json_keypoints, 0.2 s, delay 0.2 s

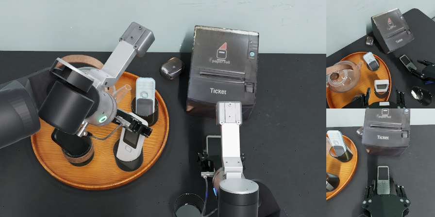R 490 -89 63, 68 0 -73, 1 -100 0, 54. L 512 101 156, 38 -24 -89, -53 -85 0, 70. Camera 96 16 848, 54 2 -84, 4 -100 0
{"right": {"points": [407.9, -89.3, 150.9, 489.4, -51.5, 63.0, 490.0, -126.0, 63.2]}, "left": {"points": [466.8, 129.9, 262.8, 488.7, 63.1, 155.7, 536.2, 139.5, 155.5]}}

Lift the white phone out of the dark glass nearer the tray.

{"right": {"points": [399.9, -87.0, 152.9, 486.4, -51.1, 69.3, 487.8, -124.9, 71.7]}, "left": {"points": [479.0, 121.9, 228.1, 500.0, 55.4, 120.5, 547.6, 132.1, 120.3]}}
